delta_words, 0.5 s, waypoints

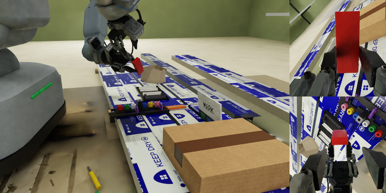R -46 113 741, 22 76 61, -59 60 -54, 48. L -25 181 807, 70 10 -71, -61 61 -51, 28. Camera 448, 0 34 94, 100 0 0

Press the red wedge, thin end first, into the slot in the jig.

R right 7 down 1 away 7 tipaway 0 open 1 L right 0 tipaway 0 close 13
